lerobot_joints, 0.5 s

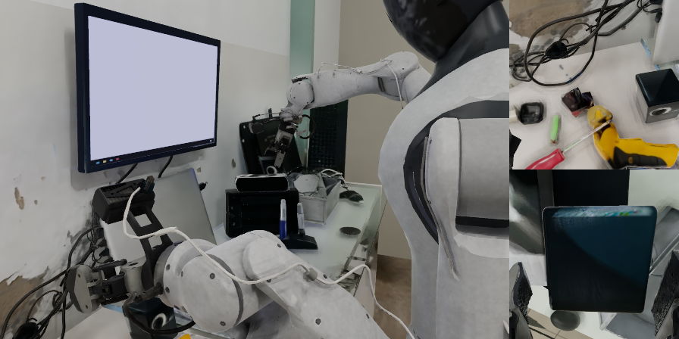R joints -119 42 108 -69 32 -35 57, 511 -445 226, 30 20 -93, 54 -84 -1, 93. L joints 84 -84 -122 -127 50 -31 -63, 459 342 219, 93 -27 -26, -27 -96 1, 120. Camera 73 728 477, 39 -90 -21, -92 -40 0
{"right_j1.pos": -118.7, "right_j2.pos": 42.0, "right_j3.pos": 108.1, "right_j4.pos": -69.4, "right_j5.pos": 31.6, "right_j6.pos": -34.6, "right_j7.pos": 57.2, "right_grip.pos": 77, "left_j1.pos": 83.9, "left_j2.pos": -83.9, "left_j3.pos": -122.1, "left_j4.pos": -126.9, "left_j5.pos": 50.1, "left_j6.pos": -31.4, "left_j7.pos": -62.6, "left_grip.pos": 100}

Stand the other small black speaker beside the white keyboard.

{"right_j1.pos": -118.0, "right_j2.pos": 41.9, "right_j3.pos": 107.9, "right_j4.pos": -70.3, "right_j5.pos": 31.1, "right_j6.pos": -33.4, "right_j7.pos": 56.9, "right_grip.pos": 44, "left_j1.pos": 83.9, "left_j2.pos": -83.9, "left_j3.pos": -122.1, "left_j4.pos": -126.9, "left_j5.pos": 50.1, "left_j6.pos": -31.4, "left_j7.pos": -62.6, "left_grip.pos": 100}
